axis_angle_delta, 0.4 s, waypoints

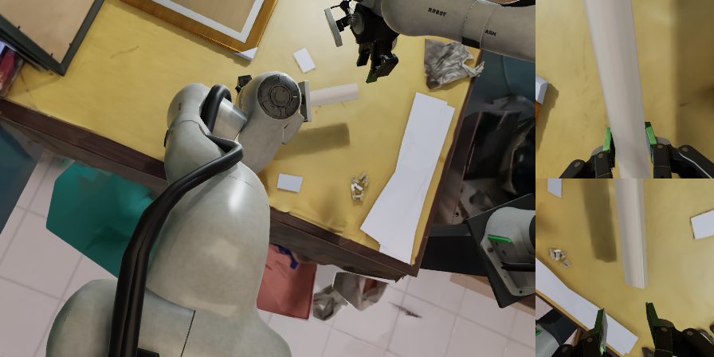R 485 -188 149, -39 3 -92, 91 -9 -39, 49. L 500 86 61, 23 -3 -97, -97 13 -23, 39. Camera 264 288 1014, 7 -21 -98, -34 -93 17

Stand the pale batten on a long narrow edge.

right position: -0.2 3.3 0.2; rotation: 0.09 0.96 -0.27 4.2; gripper: 5.0
left position: -1.9 0.4 2.7; rotation: -0.12 -0.99 0.03 17.5; gripper: 0.0
